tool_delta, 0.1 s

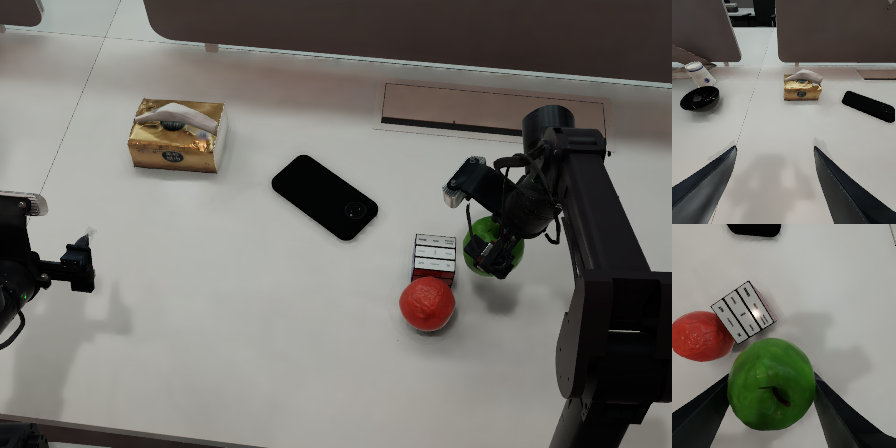R 215 865 527, -19 97 14, 61 0 79, 78. L -358 793 492, 10 48 87, 99 0 -11, 88. Camera 960, 0 84 54, 100 0 0

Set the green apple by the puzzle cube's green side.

R496500524500502499460
